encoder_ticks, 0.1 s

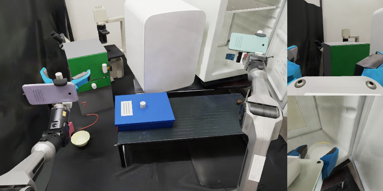R joints -21 122 -120 4 23 133, 644 -550 263, 85 -39 -35, -42 -91 -1, 92. L joints -3 85 -50 -5 -43 144, 526 253 332, 96 -4 28, -4 -100 -2, 135. Camera -219 32 744, 79 -9 -61, -12 -99 -1
1805,3431,680,2098,2315,3564,92,2015,3012,1483,1991,1563,3686,135

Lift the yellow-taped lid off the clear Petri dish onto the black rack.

1796,3450,660,2110,2313,3555,89,2015,3012,1483,1991,1563,3686,135
